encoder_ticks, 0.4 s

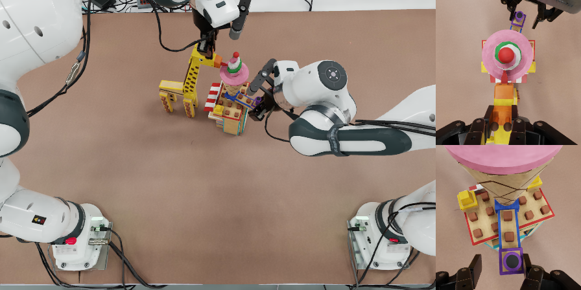R joints 41 -7 10 -146 6 166 -10, 353 -96 219, 27 34 -90, 82 -57 2, 57. L joints -17 20 -40 -78 14 94 50, 437 53 398, 0 1 -100, -96 27 0, 26. Camera -89 23 1038, 35 1 -94, 0 -100 -1
2511,1969,2160,385,2121,3939,1939,57,1851,2276,1598,1158,2207,3112,2615,26

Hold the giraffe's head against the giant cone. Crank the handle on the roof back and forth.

2401,1987,2299,409,1818,3905,2397,56,1851,2276,1598,1158,2207,3113,2615,0
